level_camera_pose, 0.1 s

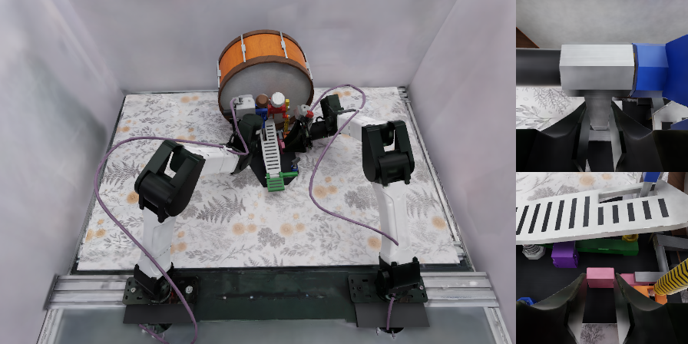R 76 812 589, -97 22 -11, -10 2 99, 27. L -65 765 636, -12 31 94, 99 1 12, 19. Camera 853, -2 86 51, 100 2 0
R519703397403522489490502599027 L484691409488531594599501512019

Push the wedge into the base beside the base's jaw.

R520702402403525493491494599000 L483691410486530595599501514000
